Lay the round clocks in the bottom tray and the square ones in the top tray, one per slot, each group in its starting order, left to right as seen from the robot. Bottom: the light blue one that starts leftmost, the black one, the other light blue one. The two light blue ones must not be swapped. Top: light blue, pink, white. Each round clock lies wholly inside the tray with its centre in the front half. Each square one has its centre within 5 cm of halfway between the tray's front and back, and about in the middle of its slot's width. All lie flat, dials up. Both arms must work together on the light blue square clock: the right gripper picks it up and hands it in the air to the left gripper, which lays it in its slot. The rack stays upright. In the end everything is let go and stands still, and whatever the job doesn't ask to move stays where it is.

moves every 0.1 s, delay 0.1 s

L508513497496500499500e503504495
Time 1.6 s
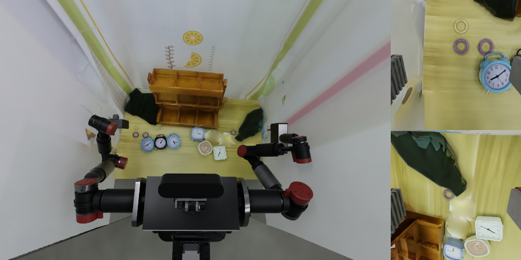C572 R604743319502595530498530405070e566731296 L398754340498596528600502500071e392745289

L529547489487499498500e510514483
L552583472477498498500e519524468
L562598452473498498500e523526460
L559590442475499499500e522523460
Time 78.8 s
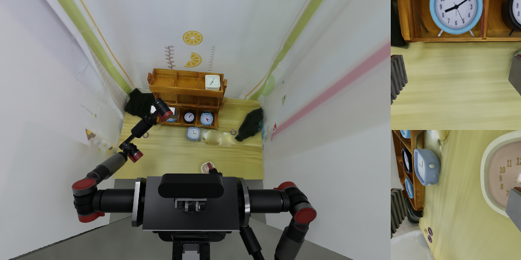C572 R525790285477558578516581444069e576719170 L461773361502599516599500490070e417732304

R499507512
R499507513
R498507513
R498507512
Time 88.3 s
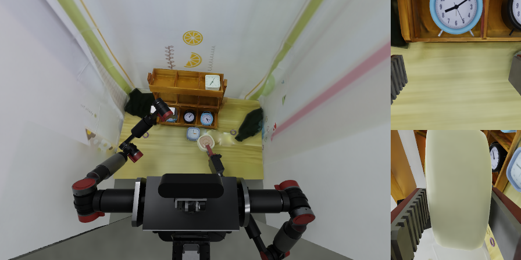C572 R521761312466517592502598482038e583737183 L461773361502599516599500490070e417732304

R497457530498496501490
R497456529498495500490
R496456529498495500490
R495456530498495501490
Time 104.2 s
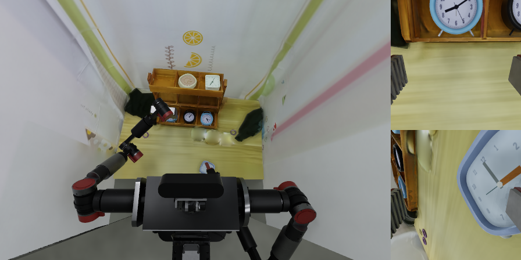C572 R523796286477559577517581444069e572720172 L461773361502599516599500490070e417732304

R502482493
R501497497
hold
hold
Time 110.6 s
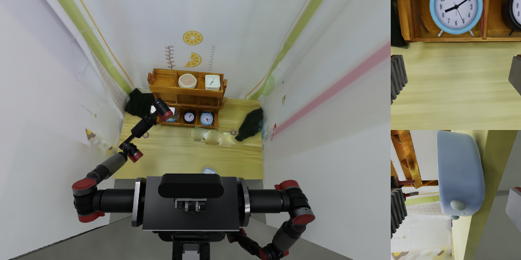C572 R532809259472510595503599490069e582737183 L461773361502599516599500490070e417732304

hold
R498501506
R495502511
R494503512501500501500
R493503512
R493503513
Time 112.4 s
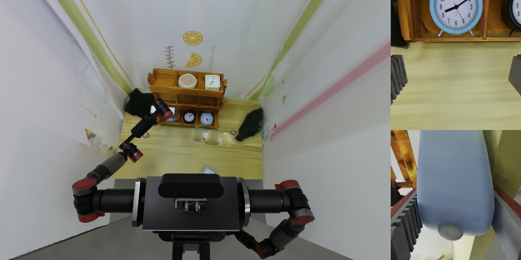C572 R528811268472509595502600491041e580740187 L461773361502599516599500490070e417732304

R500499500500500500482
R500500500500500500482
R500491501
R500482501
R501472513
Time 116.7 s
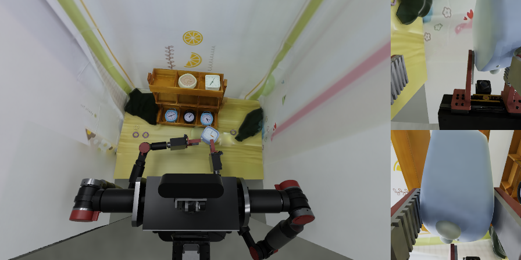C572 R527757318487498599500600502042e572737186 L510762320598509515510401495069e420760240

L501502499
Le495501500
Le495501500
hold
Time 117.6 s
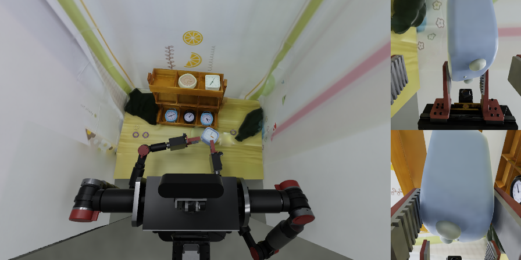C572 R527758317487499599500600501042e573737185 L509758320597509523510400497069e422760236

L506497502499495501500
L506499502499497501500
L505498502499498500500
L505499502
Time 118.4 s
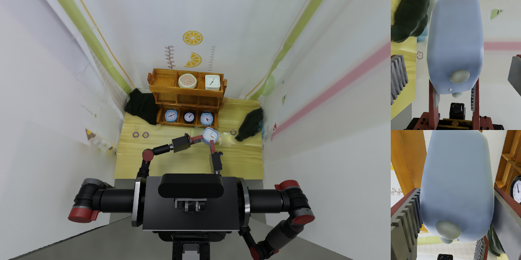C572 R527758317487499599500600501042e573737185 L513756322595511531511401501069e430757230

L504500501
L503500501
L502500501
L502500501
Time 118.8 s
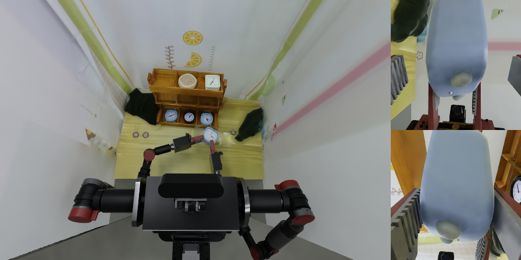C572 R527758317487499599500600501042e573737185 L514757322595511531511401502069e430757230

L503500501
L503500501
L502500501
L502500501
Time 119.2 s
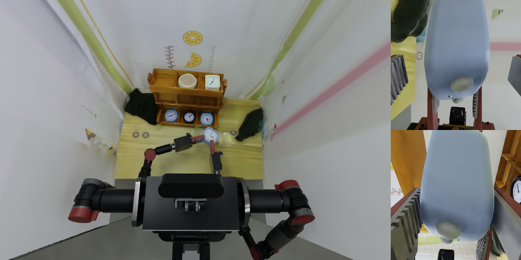C572 R527758317487499599500600501042e573737185 L515757322595511531511401502069e431757230

L502500501
L502500501
L502500501
L503500501
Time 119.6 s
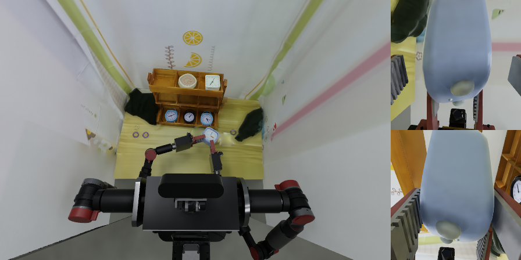C572 R527758317487499599500600501042e573737185 L516757323595511531511401502069e432757231

L503500501
hold
hold
hold
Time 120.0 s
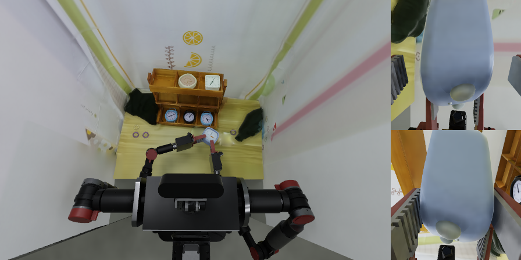C572 R527758317487499599500600501042e573737185 L517757323595511531511401502069e432757231

L500500500500500500460
L500500500500500500460
L500500500500500500462
L500500500500500500474
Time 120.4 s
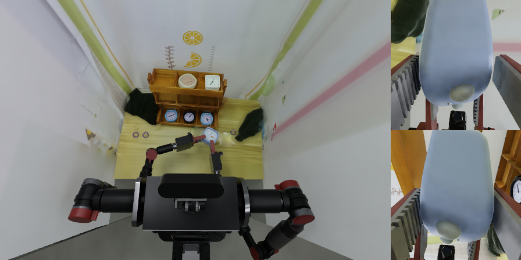C572 R527758317487499599500600501042e573737185 L517757323595511531511401502044e432757231

L500500500500500500483
L500500500500500500483
L500500500500500500483
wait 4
R500499500500500500521
R500500500500500500521
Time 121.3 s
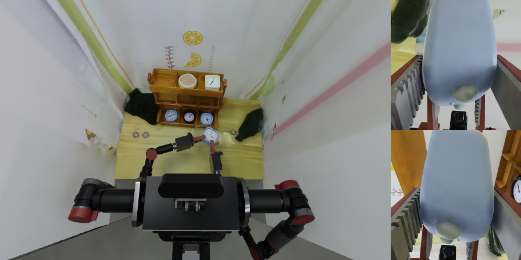C572 R527758318487499599500600501044e573737185 L517757323595511531511401502040e432757231

R500500500500500500515
hold
hold
hold
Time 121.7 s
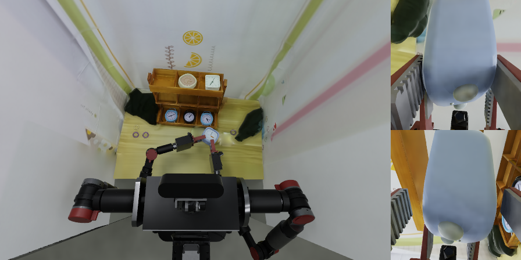C572 R527758318487499599500600501061e573737185 L517757323595511531511401502040e432757231

hold
R500500494500500500508
R501500488500500500508
R502501487
R502501488
R502500489
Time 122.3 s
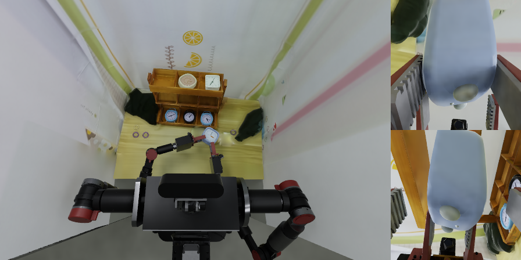C572 R527758313487499599500600501069e574734182 L517757323595511531511401501040e432757231

R501500491
R502490480
R504479469
R503487480
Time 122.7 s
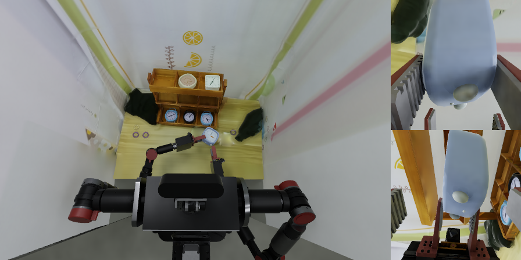C572 R528755306487499599500600501069e576730178 L517757323595511531511401501040e432757231

R501497494
hold
hold
L488484510498498501490
L476468520496497502490
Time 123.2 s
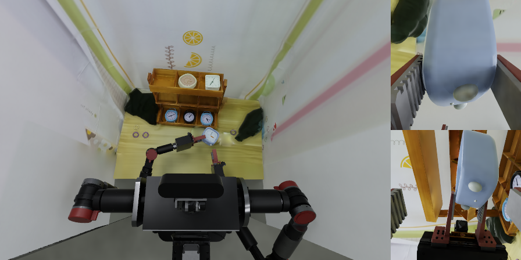C572 R529752302487499599500600501069e578726175 L516756324594512531512401503040e432757232

L471462525497497503490
L470463525497497503490
L470464526496496502490
L470464526496496502490
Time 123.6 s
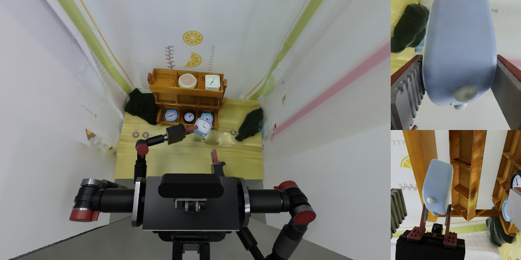C572 R529752302487499599500600501069e578726175 L504741333592518534515402510040e434757244

L471465525496496503490
L469464527496495503490
L469464527496495503490
L471465526495495503490
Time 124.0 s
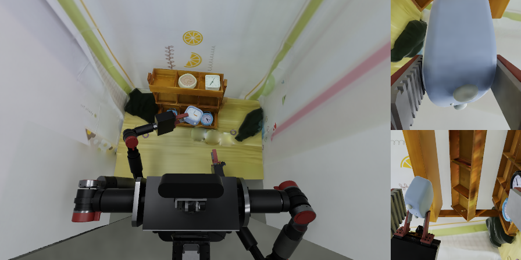C572 R529752302487499599500600501069e578726175 L492727345589524539517403519040e433754262

L471464527495495503490
L470464528496494503490e484477553
L471464529495494504490
L472465528494494504490
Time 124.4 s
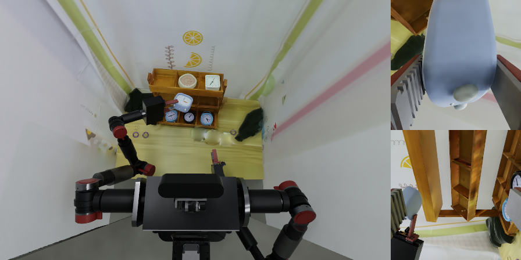C572 R529752302487499599500600501069e578726175 L479712356584531544520406529040e429745284

L472463529495494503490
L473463530495493503490
L474463531494493504490
L475463531494493504490
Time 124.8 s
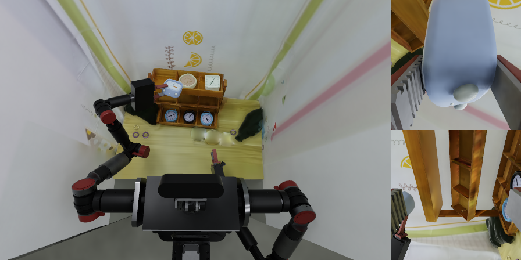C572 R529752302487499599500600501069e578726175 L468698369578540548521411540040e422730304

L477462531494492503490
L478461532493492503490
L488478518496496502490
L497493503
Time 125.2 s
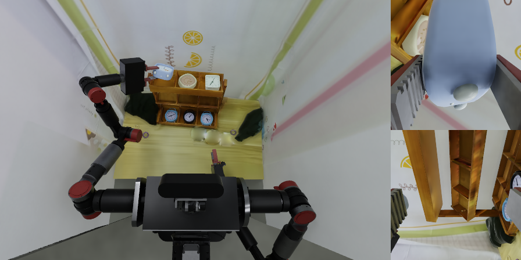C572 R529752302487499599500600501069e578726175 L459683382571548552521416550040e417712316

hold
hold
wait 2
L499530515495496501490e500513495
L496591539486489504490e501537483
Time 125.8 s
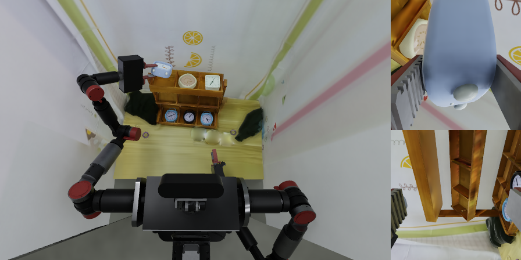C572 R529752302487499599500600501069e578726175 L458684383570549552520417552040e416711316

L494606537485488506490e501540480
L496556514492494504490e501520489
L500512502
hold
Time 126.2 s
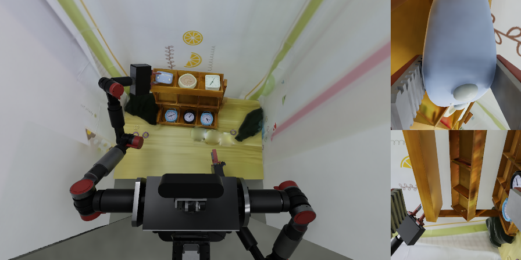C572 R529752302487499599500600501069e578726175 L457715394560561551518427566040e416722311

hold
hold
hold
L500499501500500500514
L500498502500500500506
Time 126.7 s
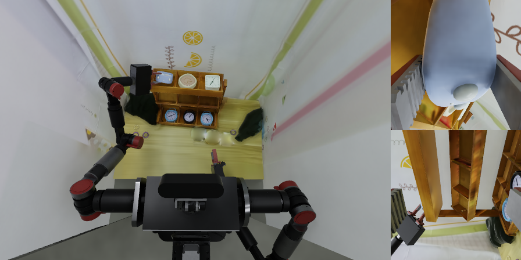C572 R529752302487499599500600501069e578726175 L457714394560561551518427566042e416722311

L501497503500500500507
L501497503
L500498502
hold
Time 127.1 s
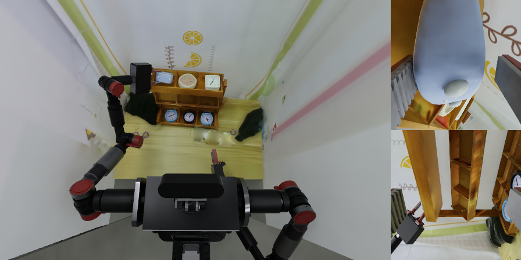C572 R529752302487499599500600501069e578726175 L457713395560561551518427566051e416721312

L497497497
L494494495
L493493494
L493493494
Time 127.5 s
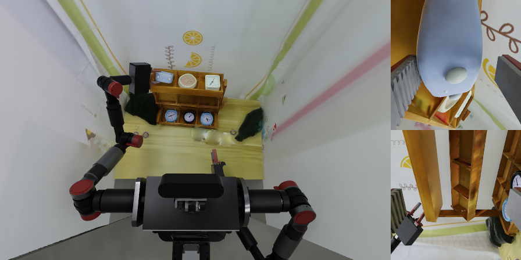C572 R529752302487499599500600501069e578726175 L456712394560561551518427566051e416721312

L493493494
L493493494
L490488493
L488483492
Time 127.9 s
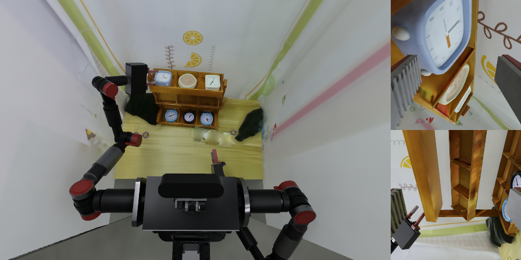C572 R529752302487499599500600501069e578726175 L453708391560561551518427566051e415719313

L483472492501500500519
L480464492500500500519
L488477496500500500510
L497494499
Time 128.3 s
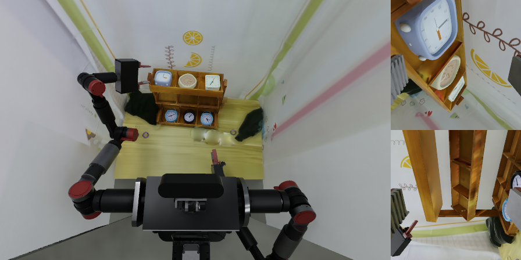C572 R529752302487499599500600501069e578726175 L446697388560561552518427566070e412713316

L500500500
hold
hold
hold
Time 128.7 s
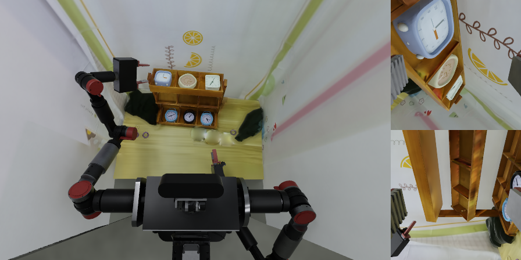C572 R529752302487499599500600501069e578726175 L446696388560561552518427566070e411711317

hold
hold
hold
hold
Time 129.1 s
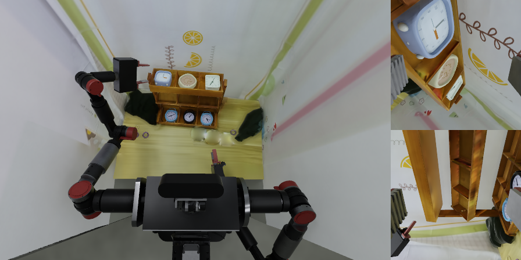C572 R529752302487499599500600501069e578726175 L446696388560561552518427566070e411711317

hold
hold
hold
hold
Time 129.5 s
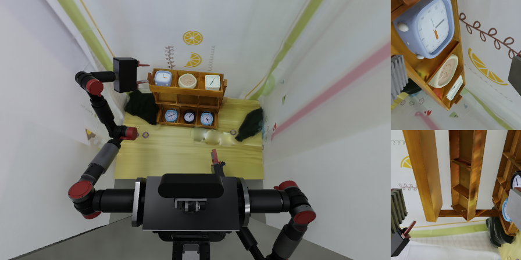C572 R529752302487499599500600501069e578726175 L446696388560561552518427566070e411711317

hold
hold
hold
hold
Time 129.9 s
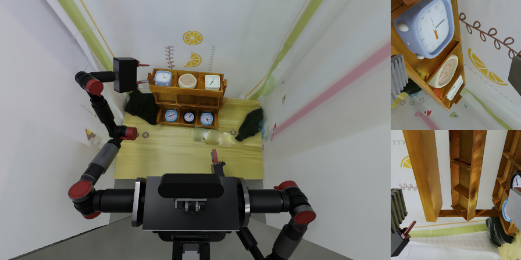C572 R529752302487499599500600501069e578726175 L446696388560561552518427566070e411711317

done
